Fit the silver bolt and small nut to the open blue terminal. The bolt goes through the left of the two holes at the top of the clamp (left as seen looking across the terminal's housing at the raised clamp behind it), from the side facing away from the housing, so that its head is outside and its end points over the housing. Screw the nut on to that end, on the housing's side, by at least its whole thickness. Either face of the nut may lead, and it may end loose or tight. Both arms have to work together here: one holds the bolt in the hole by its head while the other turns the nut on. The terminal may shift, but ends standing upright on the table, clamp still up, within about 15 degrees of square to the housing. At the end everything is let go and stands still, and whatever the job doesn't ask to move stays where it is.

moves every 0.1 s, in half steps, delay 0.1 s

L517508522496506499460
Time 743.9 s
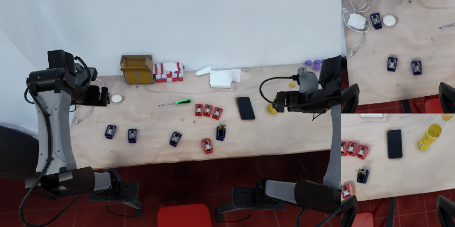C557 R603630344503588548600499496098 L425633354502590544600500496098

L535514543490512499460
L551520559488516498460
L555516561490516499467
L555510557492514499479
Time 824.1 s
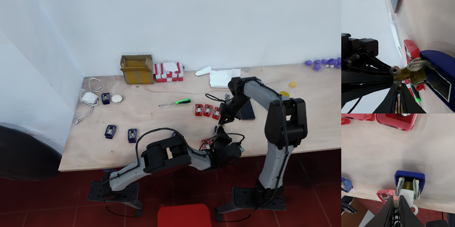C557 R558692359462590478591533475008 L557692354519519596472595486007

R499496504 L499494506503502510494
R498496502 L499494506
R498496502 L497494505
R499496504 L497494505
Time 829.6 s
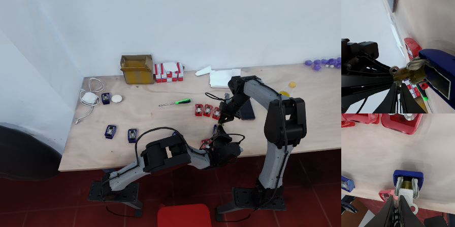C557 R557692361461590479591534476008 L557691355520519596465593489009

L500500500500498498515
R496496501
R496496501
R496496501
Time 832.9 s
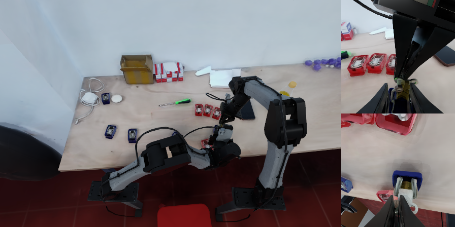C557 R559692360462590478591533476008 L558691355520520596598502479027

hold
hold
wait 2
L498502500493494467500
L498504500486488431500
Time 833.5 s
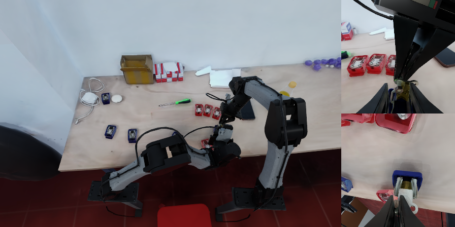C557 R559692360462590478591533476008 L558690355520519596598500479027

L498504500480482404500
L498506500476480390500
L498508500475480382500
L498508500474478378500
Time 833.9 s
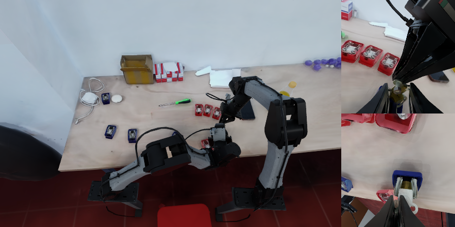C557 R559692360462590478591533476008 L558690356521519596590457489027

L498510500472478379500
L496510499472478377500
L498510500479484412500
L498510498486490447500
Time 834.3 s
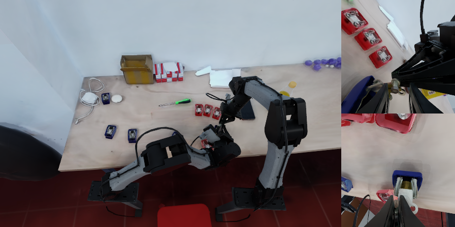C557 R559692360462590478591533476008 L558689356521518596550414505027

L498510498493496477500
L498510500497498490500
L498510500
L498510500
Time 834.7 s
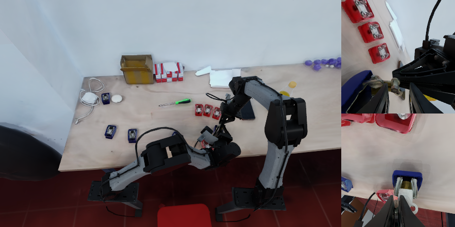C557 R559692360462590478591533476008 L558689356521518596535407509027

L498510500
L498510498
L498508498
L498506500
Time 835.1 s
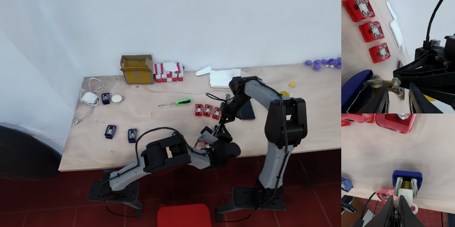C557 R559692360462590478591533476008 L558689356521518596534406510027

L498506500
L498504500
L498504500
hold
hold
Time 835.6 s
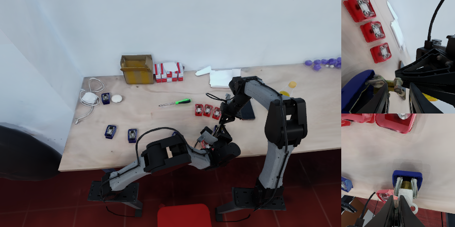C557 R559692360462590478591533476008 L558690356521518596534407510027

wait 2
R498500500
R496500503
L500500500500500500473
L500500500500500500473
L500498500500500500493
L500500500500500502494
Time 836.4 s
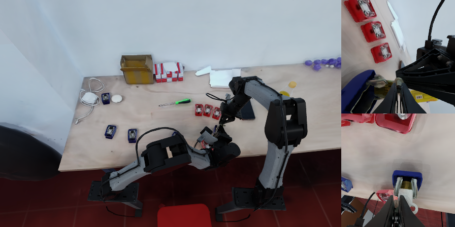C557 R559692360462590478591533476008 L558690356521518596535407510007

L500500500500500500494
L500500500500500500494
L500500500508508543494
L500500500517516586494
L500500500526522622494
L500498500528526639494
R498500502 L500500498530526649494
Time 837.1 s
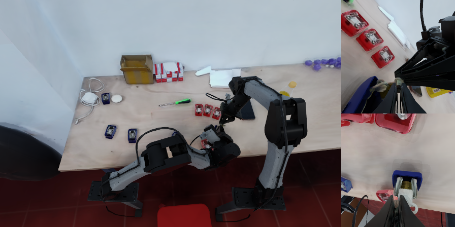C557 R559692360462590478591533476008 L558690355521519596567426499007

L500500498530528651494
L500498500532528653494
L500498500533528655494
L500500500533528657494
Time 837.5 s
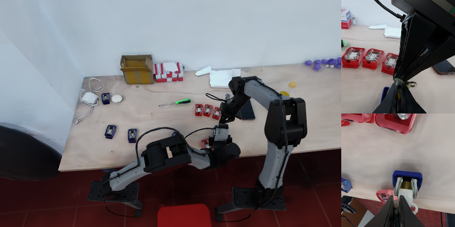C557 R559692360462590478591533476008 L558691355521519596598491481007

L498500500533528655494
L498500500533528657494
L500500498531528657494
L500500498531528657494
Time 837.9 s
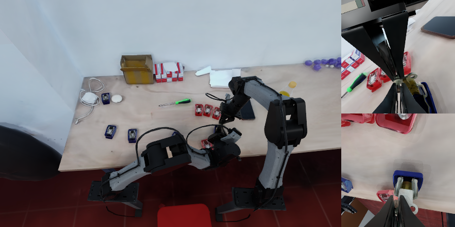C557 R558692360462590478591533475008 L558691356520519596574561472007

L500500500533528659494
L502498500534530661494
L502502498532530663494
R504502499 L502502498524524620494
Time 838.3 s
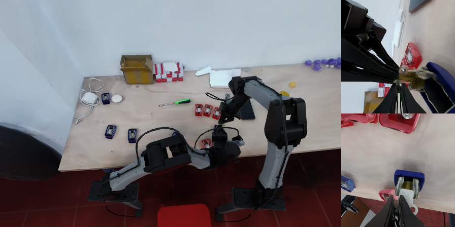C557 R557692360460589478590534475008 L556691356518518597510597480007

R506502499 L504502497513516577494
R506502499 L504502497506510542516
R506502499 L504502499503506522516
R504502499 L504500499501504510511
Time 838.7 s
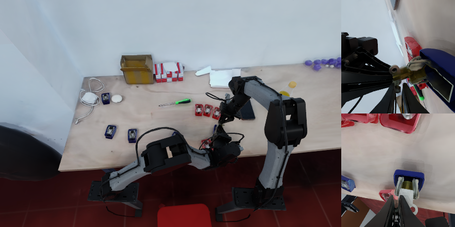C557 R558692360461590479591534475008 L556691356518519597469594488016

L504494499
L504494499
L502494500
L502494500491492451500
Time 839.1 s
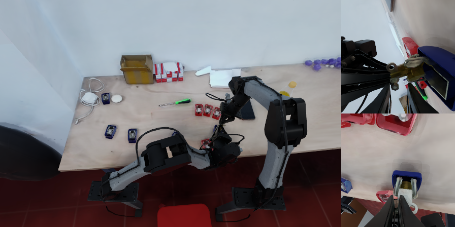C557 R559692360462590479592533476008 L556692356519519596464593488022

L502494500482484408500
L502494500475478372500
L502494500471474355500
L500496500470472347500
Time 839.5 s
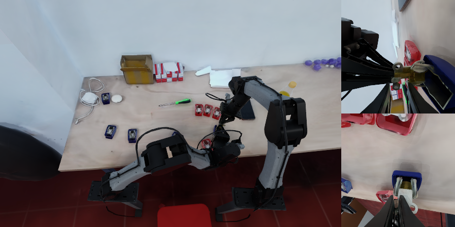C557 R559692360462590479592533476008 L557692356519519596502598480022

L500496500467472341500
L500496500466470339500
L500496500466470339500
L500496500466470339500
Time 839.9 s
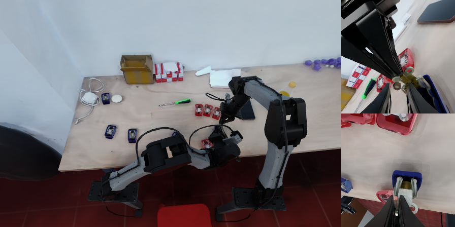C557 R558692360462590479591533476008 L557692355520520596569567472022

L500496500466470339500
L500496500468470339500
L500496500469470341500
L500496500467470341500
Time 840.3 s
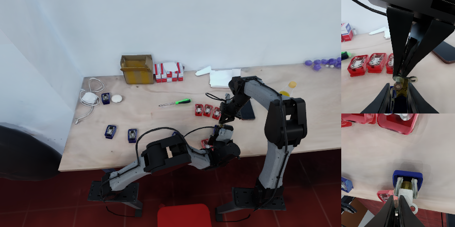C557 R558692360462590479591533476008 L558691355521520596598496480022

L500496500467470341500
L500496500466470339500
L500496500469470341500
L500496500477478384500
